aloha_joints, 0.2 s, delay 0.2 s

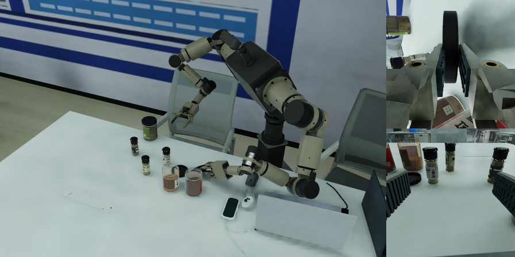R joints 7 80 118 110 130 91 129, 407 -123 114, 74 65 -17, 66 -75 0, 74. L joints 26 60 105 103 102 77 129, 383 216 56, 30 -79 -53, -19 49 -85, 12. Camera 927 1531 1276, -29 -77 -56, -94 35 0
[0.462, 1.055, 1.837, 1.803, 1.778, 1.336, 2.243, 0.16, 0.130, 1.394, 2.063, 1.924, 2.268, 1.595, 2.250, 0.99]

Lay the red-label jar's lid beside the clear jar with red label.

[0.472, 1.060, 1.846, 1.782, 1.781, 1.320, 2.267, 0.00, 0.130, 1.394, 2.063, 1.924, 2.268, 1.595, 2.250, 1.00]
